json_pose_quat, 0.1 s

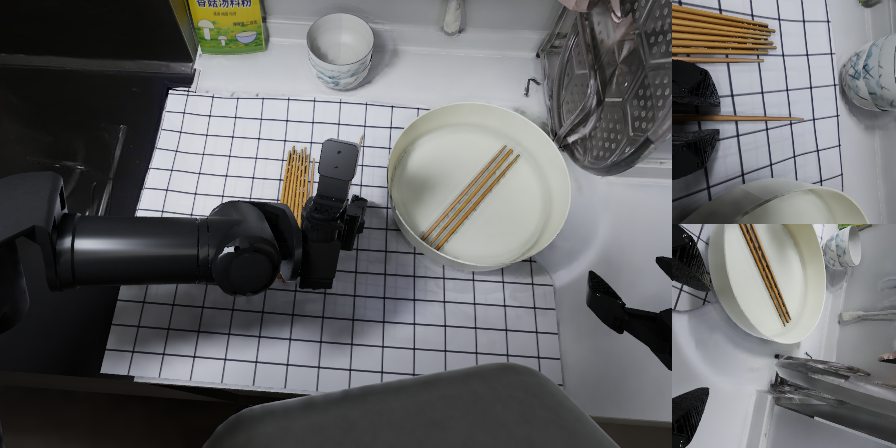R 379 -343 128, 79 21 -57, 27 -96 2, 92. L 503 39 13, 66 -11 -74, -17 -98 0, 22. Camera 147 28 771, 37 3 -93, 8 -100 0
{"right": {"position": [0.379, -0.343, 0.128], "rotation": [0.053, -0.878, -0.126, -0.460], "gripper": 0.092}, "left": {"position": [0.503, 0.039, 0.013], "rotation": [0.031, 0.930, -0.081, 0.357], "gripper": 0.022}}

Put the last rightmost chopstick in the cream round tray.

{"left": {"position": [0.502, 0.039, 0.012], "rotation": [0.030, 0.930, -0.080, 0.357], "gripper": 0.010}}
